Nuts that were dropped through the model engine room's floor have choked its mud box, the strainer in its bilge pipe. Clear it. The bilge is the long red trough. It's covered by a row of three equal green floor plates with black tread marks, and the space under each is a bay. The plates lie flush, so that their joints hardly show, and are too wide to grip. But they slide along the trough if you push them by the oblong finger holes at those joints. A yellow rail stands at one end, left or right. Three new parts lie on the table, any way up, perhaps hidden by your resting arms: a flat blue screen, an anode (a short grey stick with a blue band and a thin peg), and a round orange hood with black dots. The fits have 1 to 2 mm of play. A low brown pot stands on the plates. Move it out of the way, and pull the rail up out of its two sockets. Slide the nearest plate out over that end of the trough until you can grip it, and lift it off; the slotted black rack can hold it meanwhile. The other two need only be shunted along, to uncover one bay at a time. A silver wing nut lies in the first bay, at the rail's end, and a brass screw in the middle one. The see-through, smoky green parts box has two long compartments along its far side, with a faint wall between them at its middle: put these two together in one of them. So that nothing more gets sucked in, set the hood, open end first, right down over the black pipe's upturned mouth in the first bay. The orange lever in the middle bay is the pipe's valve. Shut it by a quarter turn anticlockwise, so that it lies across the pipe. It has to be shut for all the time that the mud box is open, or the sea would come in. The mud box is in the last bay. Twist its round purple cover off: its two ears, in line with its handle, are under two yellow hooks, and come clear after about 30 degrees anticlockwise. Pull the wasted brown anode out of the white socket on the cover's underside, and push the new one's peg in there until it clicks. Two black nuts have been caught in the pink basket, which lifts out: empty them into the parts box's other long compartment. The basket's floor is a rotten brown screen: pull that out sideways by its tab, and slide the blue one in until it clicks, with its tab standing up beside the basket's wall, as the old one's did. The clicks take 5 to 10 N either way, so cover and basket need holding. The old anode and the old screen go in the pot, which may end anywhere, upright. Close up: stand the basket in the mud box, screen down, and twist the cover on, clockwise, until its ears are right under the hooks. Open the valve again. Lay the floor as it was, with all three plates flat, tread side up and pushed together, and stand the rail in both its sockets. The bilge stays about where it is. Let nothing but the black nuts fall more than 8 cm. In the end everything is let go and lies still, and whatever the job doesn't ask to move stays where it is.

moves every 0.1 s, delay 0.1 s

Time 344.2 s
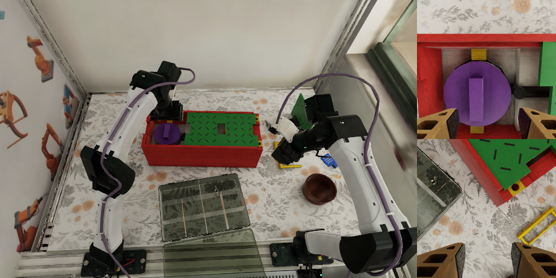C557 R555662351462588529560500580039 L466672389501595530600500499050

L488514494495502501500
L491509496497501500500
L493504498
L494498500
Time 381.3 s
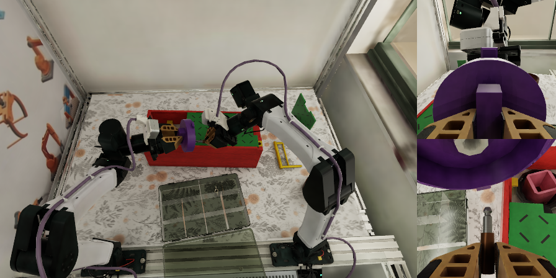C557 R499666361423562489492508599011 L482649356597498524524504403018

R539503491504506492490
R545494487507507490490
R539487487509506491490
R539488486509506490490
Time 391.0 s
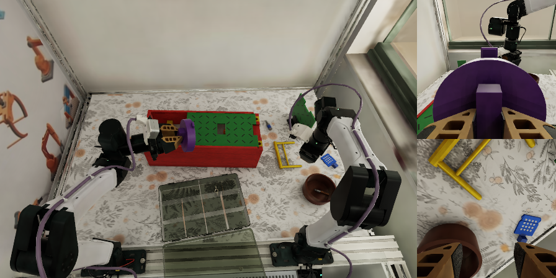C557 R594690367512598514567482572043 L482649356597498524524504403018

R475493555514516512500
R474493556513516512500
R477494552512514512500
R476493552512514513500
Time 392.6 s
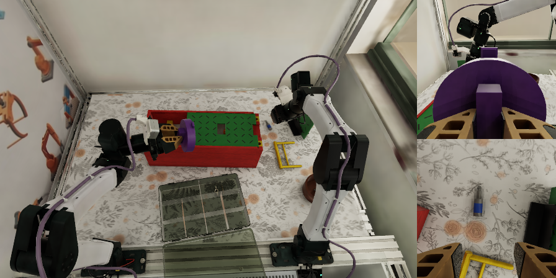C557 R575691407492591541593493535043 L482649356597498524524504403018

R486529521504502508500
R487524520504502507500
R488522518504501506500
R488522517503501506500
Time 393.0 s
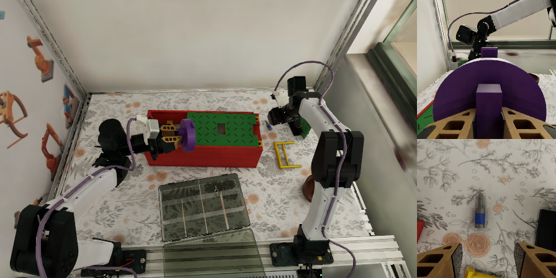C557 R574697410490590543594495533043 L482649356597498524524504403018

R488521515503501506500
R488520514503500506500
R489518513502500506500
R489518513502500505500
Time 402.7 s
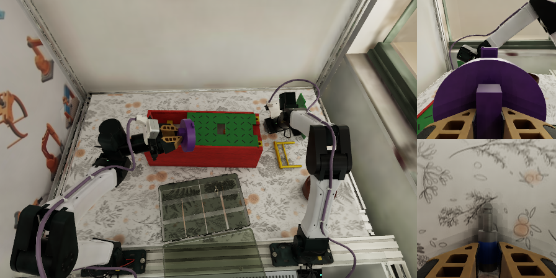C557 R571717413486588545595500530014 L482649356597498524524504403018

R501499500500501499486
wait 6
R500495500
R500491500
R500480500
R500468500
R501454500
R501441502
R501432501
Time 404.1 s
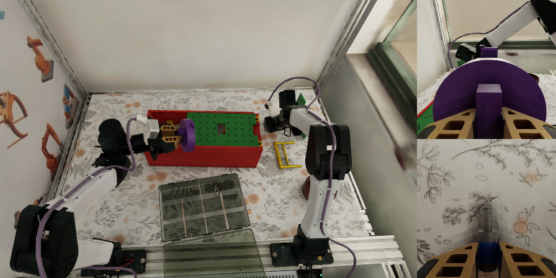C557 R570714413486589543596500529014 L482649356597498524524504403018

R501427499
R500426495503499500490
R498427492502498500490
R491430485501493500490
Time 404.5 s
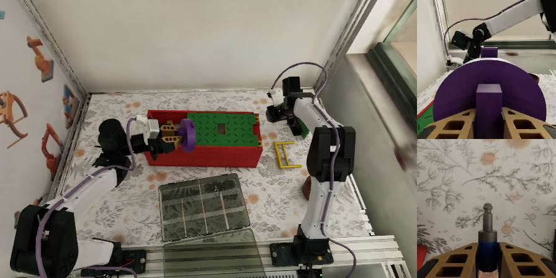C557 R570699416486588545596500529014 L482649356597498524524504403018

R485431480501488500490
R475433471502481499490
R467433465503476500490
R462439462504472501490
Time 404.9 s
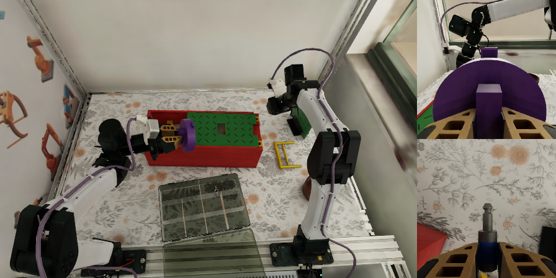C557 R565684412483589543592498540014 L482649356597498524524504403018

R461444462505471501490
R471456469504476502490
R470462469505476502490
R468465468506474502490
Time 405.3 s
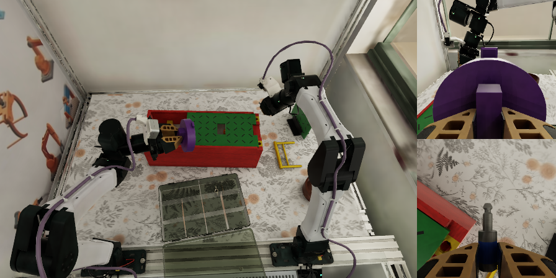C557 R555676405474588540581498559014 L482649356597498524524504403018

R473468473506479502490
R470470468506477503490
R468474465505475503490
R463476461505471503490
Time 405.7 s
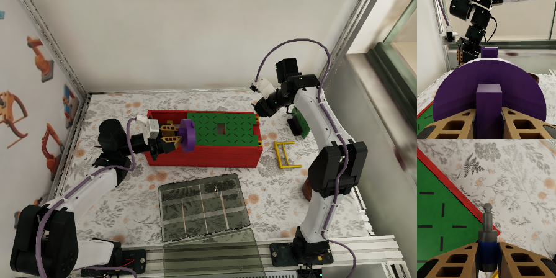C557 R547671399466586537568495574014 L482649356597498524524504403018

R459474459506469504490
R459473458507468505490
R460472457508469505490
R461472458508469505490
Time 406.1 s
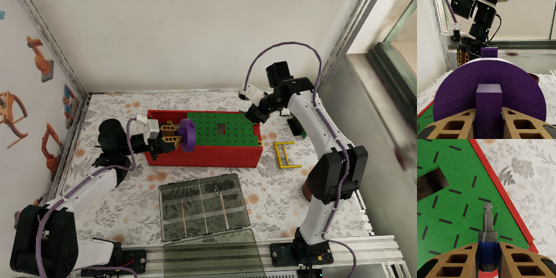C557 R536669391457585531548492587014 L482649356597498524524504403018

R461473457508469506490
R461474457508469506490
R462475457508470506490
R462474456508470507490
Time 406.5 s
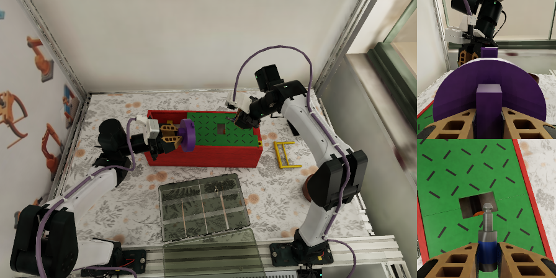C557 R524666382447582523523487597015 L482649356597498524524504403018

R463473456508470508490
R476476465506478507490
R479476467505480507490
R481476469504483506490
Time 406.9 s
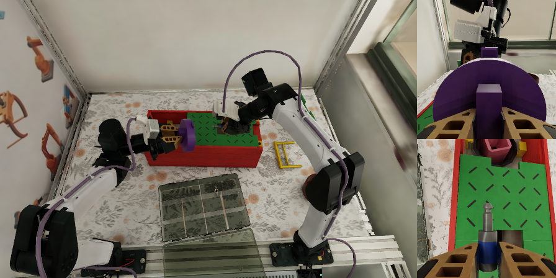C557 R512663373439578514498481598015 L482649356597498524524504403018

R479476469504483506490
R485476473503486506490
R488475478503489506490
R489475482503492506490
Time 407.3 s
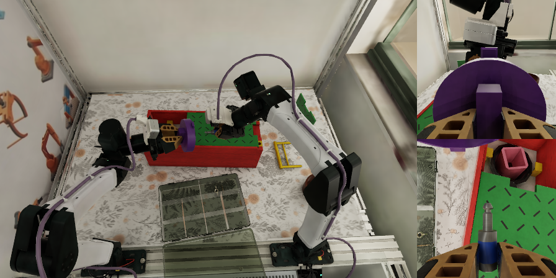C557 R507663368437577508488479597015 L482649356597498524524504403018

R488474482503492506490
R488474483503492506490
R490473485503493506490
R492475487503494506490
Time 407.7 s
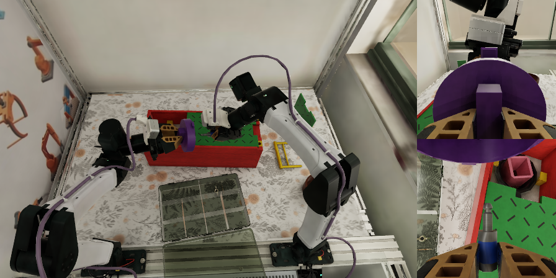C557 R503662366436577507484478596015 L482649356597498524524504403018

R492477487502495506490
R491477488501496506490
R491477489502496506490
R494477491502497506490
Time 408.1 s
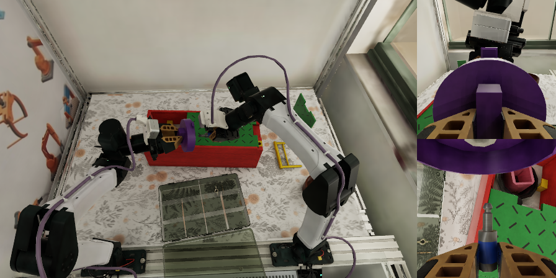C557 R501661364436577506482477596015 L482649356597498524524504403018

R496478492501497505490
R498478494501498505490
R498479494501498505490
R499483492500498505490
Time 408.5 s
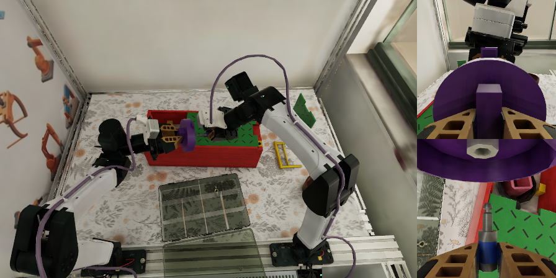C557 R500660364435576507481476595015 L482649356597498524524504403018

R499484492500498504490
R499484492500498504490
R499484492500498504490
R499484492500498504490
R499484492500498504490
R499484492500498504490
R499486493500498504490
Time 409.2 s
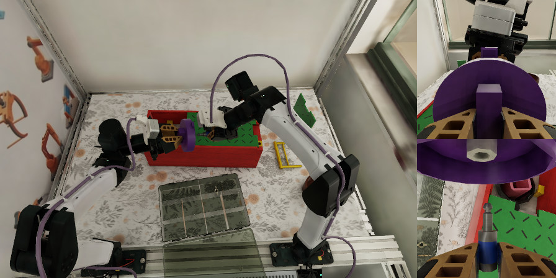C557 R500659364435575506481476595015 L482649356597498524524504403018

R500489493500499503490
R501492495
R502493496
R502495497
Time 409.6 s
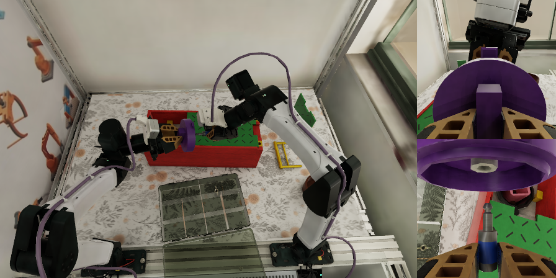C557 R499657363433574505481475595015 L482649356597498524524504403018

R502495497
R502495497
R502496497
R502496497
R502495497
R502496497
R502496497
R502496497
R502496497
R500495497
R498496496499500501490
R494497496
R491498496498500502490
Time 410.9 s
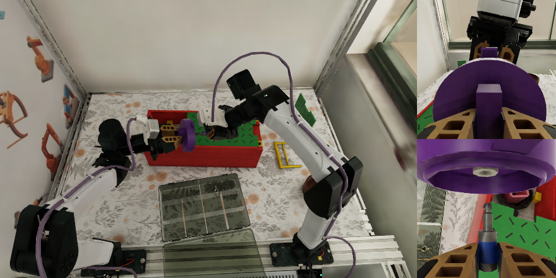C557 R499655362432573505481475595015 L482649356597498524524504403018

R490498497
R490499499
R490498501500500502490
R490498502
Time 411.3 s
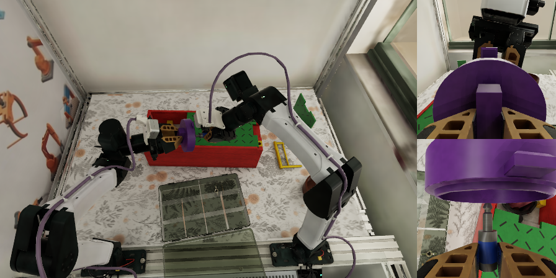C557 R497655360432573503480478595015 L482649356597498524524504403018

R491498504
R491498505
R493498506
R494499507
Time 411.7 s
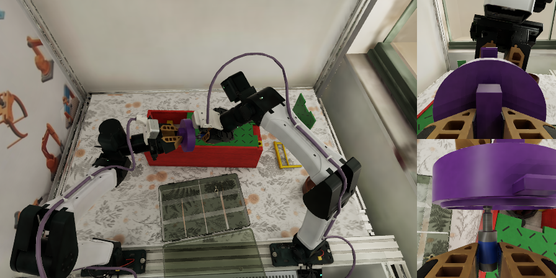C557 R496655359431573503480478596015 L482649356597498524524504403018

R495500508
R495501508
R495501508
R495501508
R495501508
R495501508
R495502508
R495502507
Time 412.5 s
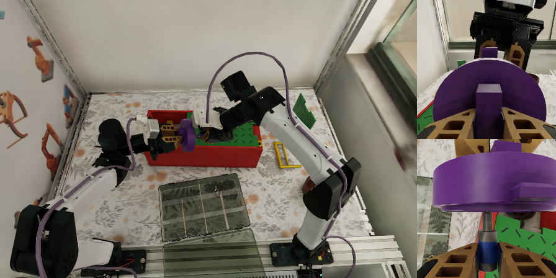C557 R495654359431572503481478596015 L482649356597498524524504403018

R496503507
R496503507
R496503507
R496503507
R496503507
R496503507
R497504506
R498505505
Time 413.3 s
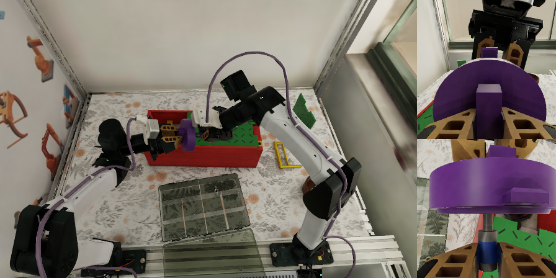C557 R495653360430571504481476595015 L482649356597498524524504403018

R498505504
R498505503
R498505503
R498506503
R499506503
R499506503
R499506503
R499506503
R499506503
R499508504
R498511505498501499490
R498510505
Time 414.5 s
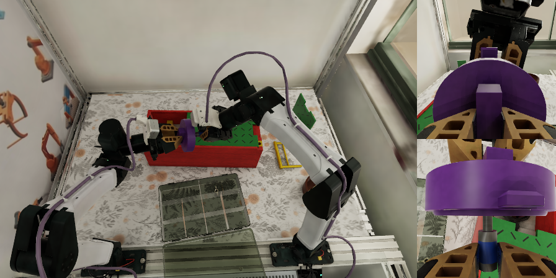C557 R494653360430571504481475595015 L482649356597498524524504403018

R499509504
R500505501
R501501499500500499490
hold
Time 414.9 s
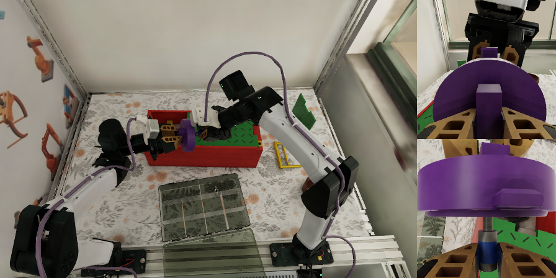C557 R494654361430571504482476595015 L482649356597498524524504403018

hold
hold
R501501500
R502501500
R502501500
R502502500
R501502500
R502502500
R502502500
R502502500
R501502500
R501502500
R502502500
R502502500
R502502500
R502502500
R502502500
R502502500
R501502500
R501502500
R501502500
R501502500
R501502500
R501502500
R501501500
R501501500
R501501499
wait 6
R501501499
R500501499501500501490
hold
hold
hold
R499498501
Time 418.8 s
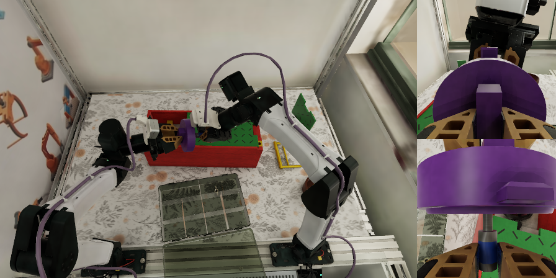C557 R494655360431572504481477596015 L482649356597498524524504403018

R499497501
R499494501503500502490
R499494501503500502490
R499493501503500502490
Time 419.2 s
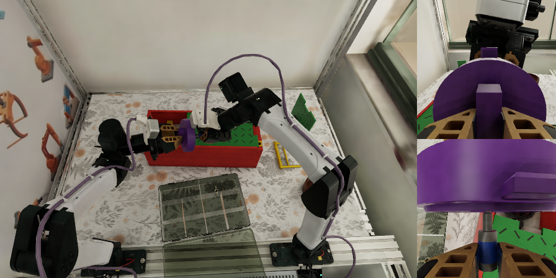C557 R494656361431572504481477596015 L482649356597498524524504403018

R500493501
R500493500
R499493500
R500493500
R500493500
R500493500
R500493500
R500493501
R500493500
R500493500
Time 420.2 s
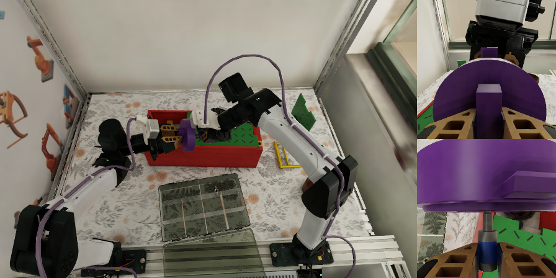C557 R494656361431572504481477596015 L482649356597498524524504403018

R500493500
R500493500
R500493500
R500494500
R500495500
R500495500
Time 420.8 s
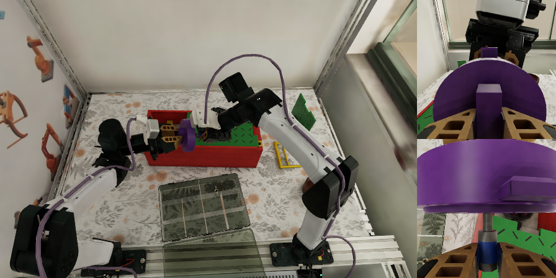C557 R494656361430572504482476595015 L482649356597498524524504403018

R500496500
R500497500
hold
hold
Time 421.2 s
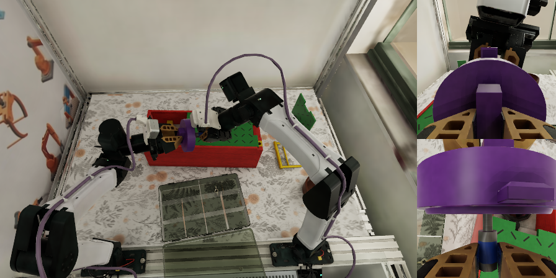C557 R494655361430571505482475595015 L482649356597498524524504403018

hold
R499498500
R497498500
R494497499
R492497498
R492496499
R491495499
R488495498
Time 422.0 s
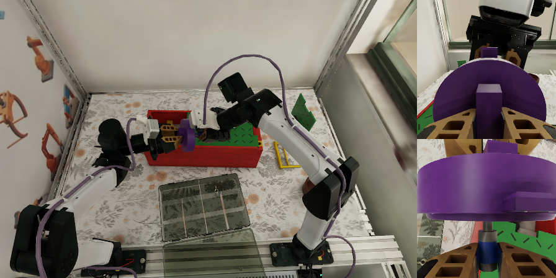C557 R493655360430572506481474595015 L482649356597498524524504403018

R487494498
R486494497
R486495497498499502490
R489498498497499501490
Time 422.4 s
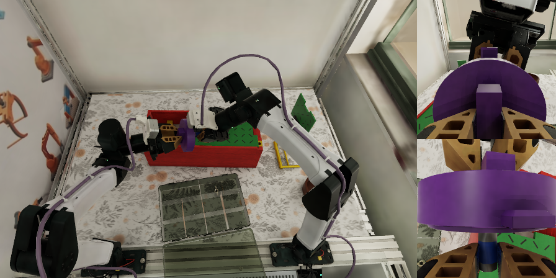C557 R492654360431572508482472594015 L482649356597498524524504403018

R491498499497499502490
R491499499496499502490
R492500499496499502490
R492500499496499502490
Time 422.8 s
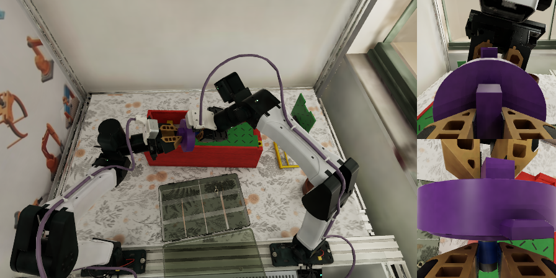C557 R491653360431572508482472594015 L482649356597497524524505403018

R492500499496499502490
R492500499496499502490
R492500499496499502490
R493500498496499501490
R495500498497499501490
R498501498
